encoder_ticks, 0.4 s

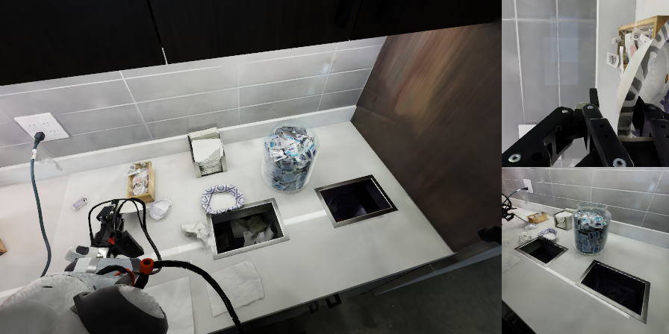R joints 60 32 -16 -116 -120 118 66, 621 375 127, 99 -9 -6, -6 1 -100, 33. Camera 143 -2 855, 60 -13 -79, -20 -98 0
2731,2410,1867,723,683,3388,2804,33

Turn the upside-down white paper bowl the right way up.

2733,2414,1865,728,685,3388,2804,33
